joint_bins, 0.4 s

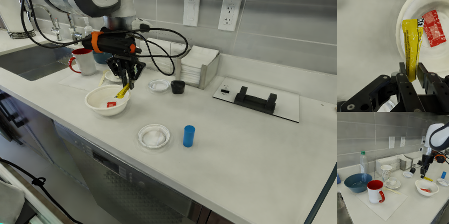R joints 5 -1 -10 -144 1 142 -17, 458 -30 83, -1 2 -100, -22 98 2, 19. Camera 76 -417 383, 67 39 -63, 51 -86 1

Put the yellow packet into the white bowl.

131 123 136 121 130 130 146 0
